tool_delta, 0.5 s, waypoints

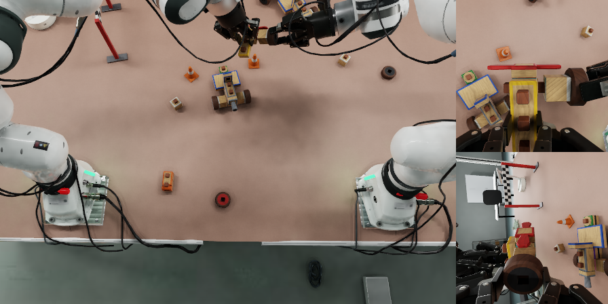R 138 842 645, -93 36 -1, 36 93 -2, 51. L 51 844 628, 37 93 0, 90 -36 -24, 31. Camera 1123, 0 95 31, 100 0 0

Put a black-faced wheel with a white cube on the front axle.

R500499504500500500460 L500500500500500500469
